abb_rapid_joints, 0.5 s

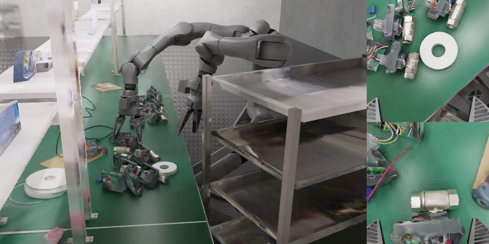R joints 17 -15 -133 -62 78 -31 40, 620 -46 65, 9 28 -95, 96 -29 0, 119. L joints -58 81 138 -142 -139 70 56, 363 258 209, 30 2 -96, -64 -74 -21, 119. Camera 528 1787 815, -9 -93 -34, -99 10 0
T_ROB_R: MoveAbsJ [17.2,-15.2,-133.2,-62.1,78.1,-31.5,39.8], vmax, fine, tool0;
T_ROB_R: g_MoveTo 118.8;
T_ROB_L: MoveAbsJ [-57.9,81.3,137.9,-142.0,-139.3,69.9,55.5], vmax, fine, tool0;
T_ROB_L: g_MoveTo 118.9;

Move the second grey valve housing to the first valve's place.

T_ROB_R: MoveAbsJ [22.1,-18.0,-133.5,-67.0,78.0,-32.8,40.5], vmax, fine, tool0;
T_ROB_R: g_MoveTo 120.0;
